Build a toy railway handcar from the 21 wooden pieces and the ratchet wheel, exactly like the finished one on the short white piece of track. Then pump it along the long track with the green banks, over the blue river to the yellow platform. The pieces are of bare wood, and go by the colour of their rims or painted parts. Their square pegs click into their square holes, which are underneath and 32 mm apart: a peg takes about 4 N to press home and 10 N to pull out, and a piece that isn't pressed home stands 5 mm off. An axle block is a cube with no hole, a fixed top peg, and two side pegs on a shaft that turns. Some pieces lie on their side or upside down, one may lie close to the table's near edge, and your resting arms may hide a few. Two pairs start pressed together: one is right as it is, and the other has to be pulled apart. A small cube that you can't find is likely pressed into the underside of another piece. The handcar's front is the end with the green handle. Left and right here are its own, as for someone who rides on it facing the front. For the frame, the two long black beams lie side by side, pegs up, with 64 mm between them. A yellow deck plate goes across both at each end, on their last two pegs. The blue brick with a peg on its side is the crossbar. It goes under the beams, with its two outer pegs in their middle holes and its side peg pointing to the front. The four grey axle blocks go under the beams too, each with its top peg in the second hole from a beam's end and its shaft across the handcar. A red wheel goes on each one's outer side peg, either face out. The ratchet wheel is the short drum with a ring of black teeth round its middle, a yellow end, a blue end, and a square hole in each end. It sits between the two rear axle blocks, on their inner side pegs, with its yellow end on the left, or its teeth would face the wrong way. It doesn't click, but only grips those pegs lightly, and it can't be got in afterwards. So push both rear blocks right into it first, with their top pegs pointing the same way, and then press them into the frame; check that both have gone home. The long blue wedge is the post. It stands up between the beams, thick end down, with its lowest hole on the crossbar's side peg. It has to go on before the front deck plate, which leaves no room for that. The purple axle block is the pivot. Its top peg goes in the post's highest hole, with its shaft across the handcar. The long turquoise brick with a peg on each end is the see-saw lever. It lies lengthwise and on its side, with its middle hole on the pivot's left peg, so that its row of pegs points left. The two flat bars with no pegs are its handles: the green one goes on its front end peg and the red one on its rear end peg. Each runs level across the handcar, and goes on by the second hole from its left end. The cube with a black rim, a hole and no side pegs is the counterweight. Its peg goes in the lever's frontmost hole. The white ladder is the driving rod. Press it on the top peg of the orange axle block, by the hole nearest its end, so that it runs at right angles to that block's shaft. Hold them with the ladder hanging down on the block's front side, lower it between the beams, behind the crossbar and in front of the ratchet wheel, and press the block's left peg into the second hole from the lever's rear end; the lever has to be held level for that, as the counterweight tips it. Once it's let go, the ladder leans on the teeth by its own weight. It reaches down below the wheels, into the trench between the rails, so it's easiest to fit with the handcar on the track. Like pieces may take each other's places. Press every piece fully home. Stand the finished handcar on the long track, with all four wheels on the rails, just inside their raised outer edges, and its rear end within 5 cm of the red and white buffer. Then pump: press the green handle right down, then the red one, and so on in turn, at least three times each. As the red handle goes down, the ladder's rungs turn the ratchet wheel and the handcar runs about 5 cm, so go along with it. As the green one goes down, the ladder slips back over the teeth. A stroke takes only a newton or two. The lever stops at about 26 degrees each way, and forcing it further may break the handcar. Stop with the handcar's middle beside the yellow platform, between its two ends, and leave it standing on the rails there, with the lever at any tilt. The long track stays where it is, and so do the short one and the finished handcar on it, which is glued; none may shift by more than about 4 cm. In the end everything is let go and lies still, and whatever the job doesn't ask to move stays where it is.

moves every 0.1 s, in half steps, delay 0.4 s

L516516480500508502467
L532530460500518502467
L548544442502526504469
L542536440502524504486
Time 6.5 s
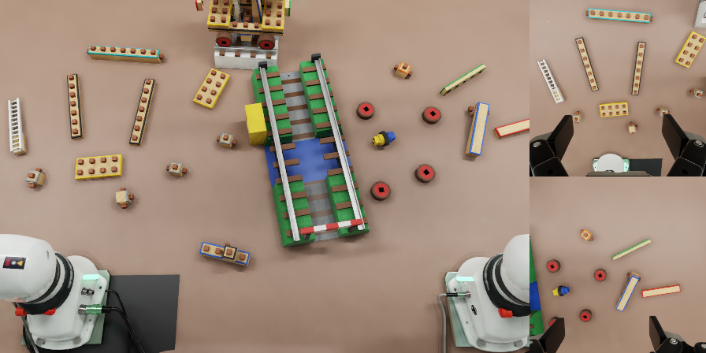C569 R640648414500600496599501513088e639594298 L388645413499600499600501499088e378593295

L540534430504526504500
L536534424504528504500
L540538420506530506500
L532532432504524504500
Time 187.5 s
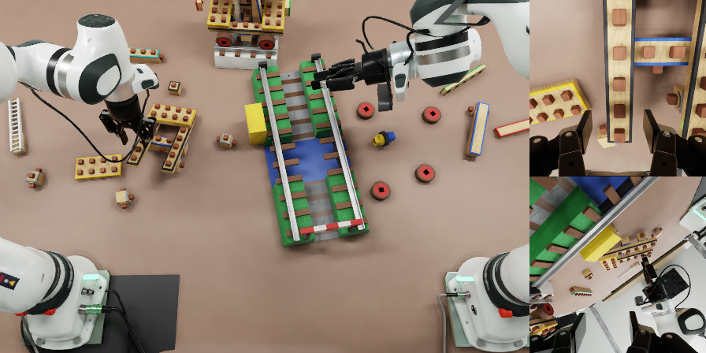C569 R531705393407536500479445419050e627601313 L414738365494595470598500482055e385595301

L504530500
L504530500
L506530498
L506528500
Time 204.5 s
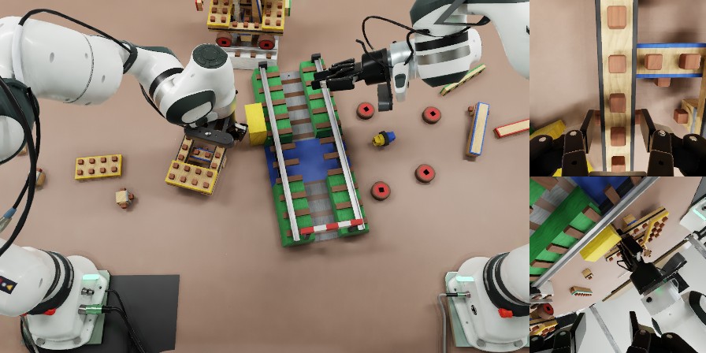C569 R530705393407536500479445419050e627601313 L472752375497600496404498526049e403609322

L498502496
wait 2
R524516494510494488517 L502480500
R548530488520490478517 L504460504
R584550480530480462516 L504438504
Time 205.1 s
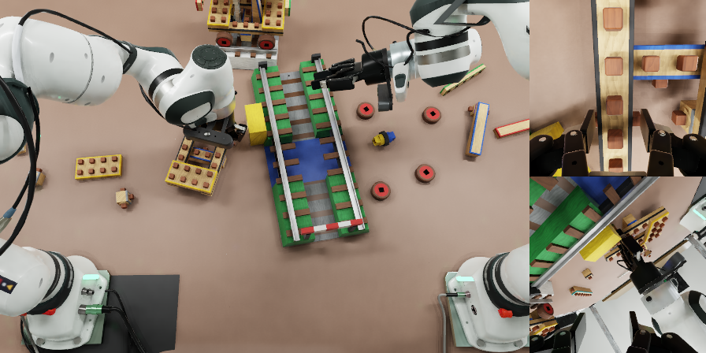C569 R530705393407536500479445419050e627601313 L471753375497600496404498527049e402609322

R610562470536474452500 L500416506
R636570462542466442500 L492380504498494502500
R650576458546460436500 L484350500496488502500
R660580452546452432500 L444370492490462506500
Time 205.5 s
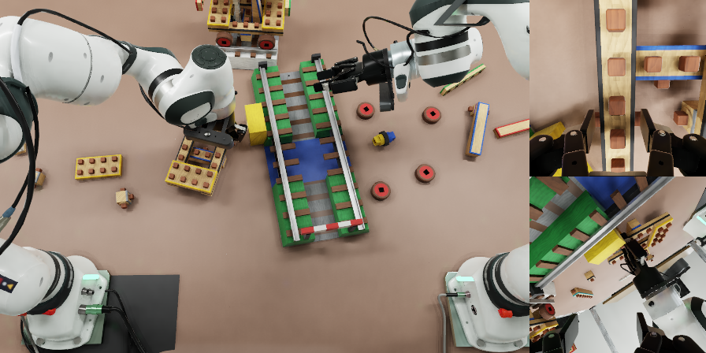C569 R533708393409540500479451416066e628600312 L472752375498600496404499527049e402609321

R664580452546446432500 L406400482486438508500
R660578452540440434500 L378446474482418510506
R656578454534438436500 L362482468482408512506
R644570460528440442500 L358500464480404516506
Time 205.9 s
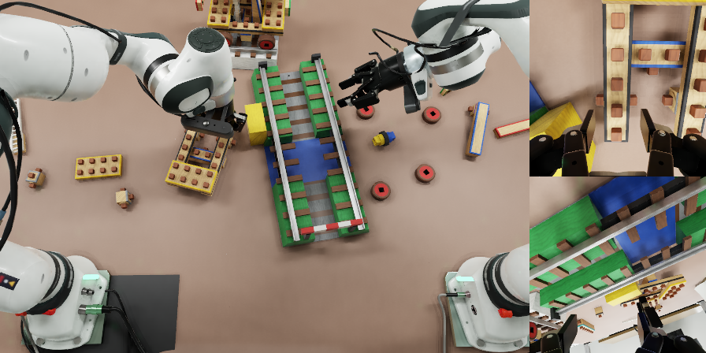C569 R551719390424565496484475405067e629598308 L472739377498600496403499522049e398605317

R632564466522444446500 L362504462480402518500
R596558472516456460500 L368500460482402520500
R566554478512468472500 L372496462482402522500
R532548486508480482500 L374492462484404524500
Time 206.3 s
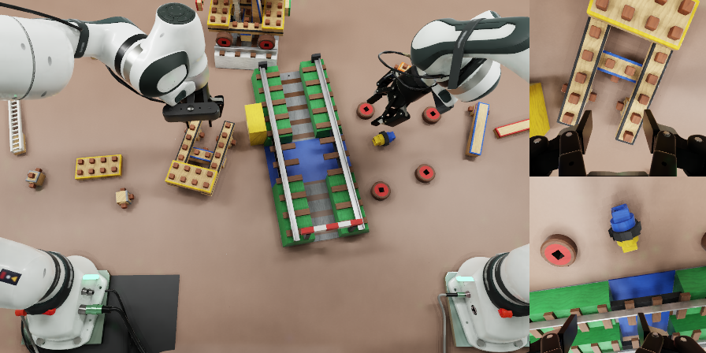C569 R574732384452587492508495400067e630596304 L455732376495599487401493485055e393599309

R512548492506486490500 L376492462484404526500
R502538500504492494500 L378492464484404528500
R500532504502494494500 L378492464484406530500
R500524506502494496500 L380492464484406532500
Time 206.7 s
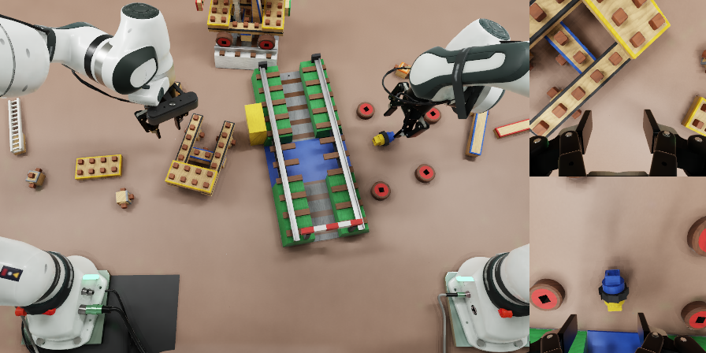C569 R588740379471595490528499404067e631596303 L433736373493597475421479442055e388598308

R500518506502494496500 L380494466486408536500
R500514508502494496500 L380496468486410540500
R500514508502494496500 L378498470486412542500
R500512506 L378500474486414546500
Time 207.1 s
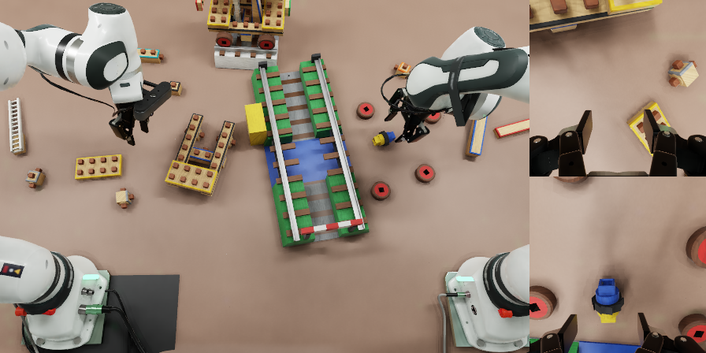C569 R589744378474596491530499405067e630597305 L413738370491593465461464415055e385598308

R500510506 L376506476484414548500
R500506506 L376510478484416552500
R500502508 L376512482484418554500
R498498506 L376512488484420556500
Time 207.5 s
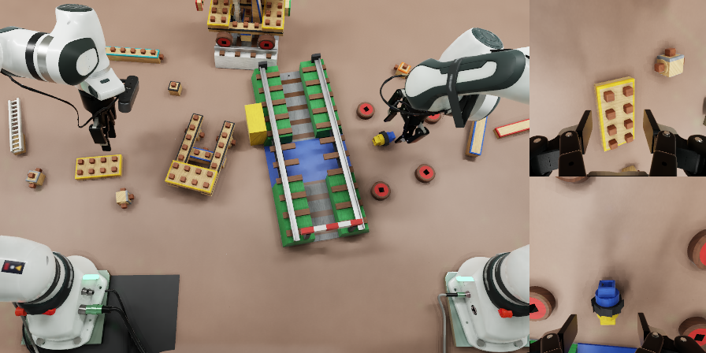C569 R589745378475596491532499405067e630597305 L393739366492589455510456411055e381598310

R498498504 L378512492484422558500
L380512494484424558500
L380510494484426558500
L390508496484434556500
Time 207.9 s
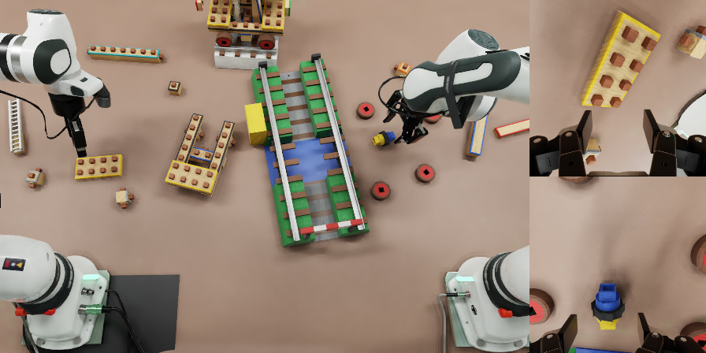C569 R589746378476597491533499406067e629597307 L373742362491583446557460428055e377599313

L396506498486440554500
L422512494488454544500
L442516488490466534500
L468520482492480520500
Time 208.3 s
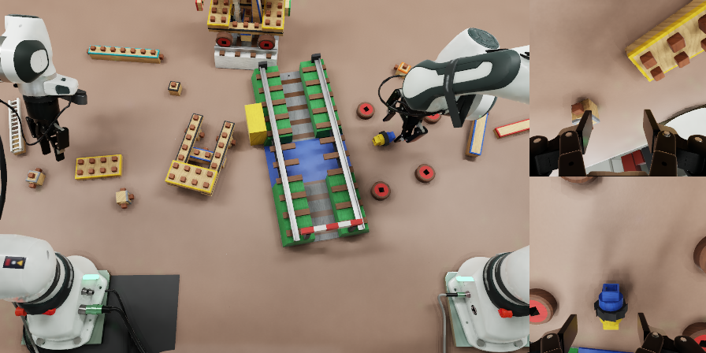C569 R589746379476597491533500406067e629598307 L354744359490577437589478459055e374603320

L482520480494490512500
L490510490498496508500
L494502498
L496496502
